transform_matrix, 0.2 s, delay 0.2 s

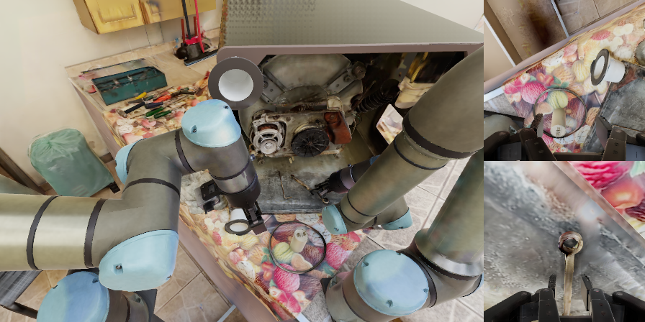R 377 -321 24, 42 32 -85, -60 80 0, 32. L 161 -54 234, 6 -27 -96, 98 22 0, 65. Camera -121 2 717, 70 -5 -72, -8 -100 0
right matrix: -0.678 -0.605 0.418 0.377 -0.516 0.796 0.316 -0.321 -0.524 -0.001 -0.852 0.024; gripper: 0.032
left matrix: -0.209 0.976 0.060 0.161 0.938 0.217 -0.271 -0.054 -0.277 -0.001 -0.961 0.234; gripper: 0.065

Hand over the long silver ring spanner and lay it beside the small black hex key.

right matrix: -0.684 -0.604 0.409 0.334 -0.520 0.797 0.308 -0.313 -0.512 -0.002 -0.859 0.085; gripper: 0.057
left matrix: -0.209 0.976 0.059 0.161 0.938 0.217 -0.271 -0.054 -0.278 -0.001 -0.961 0.234
